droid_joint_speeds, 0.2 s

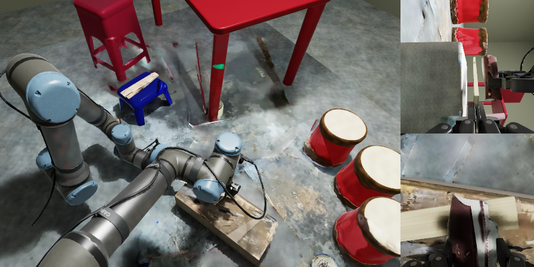R joints -55 -101 -104 -69 91 2, 505 -113 155, -2 -2 -100, 54 -84 1, 52. L joints -72 -104 -146 -113 -16 -268, 414 28 111, 58 -82 0, 0 0 100, 5. Camera 260 -400 1034, 29 51 -81, 87 -49 0

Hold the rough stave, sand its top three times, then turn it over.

[0.00, -0.02, -0.04, 0.06, 0.00, 0.00, 0.86, 0.00, -0.08, -0.01, 0.09, 0.00, 0.00, 1.00]
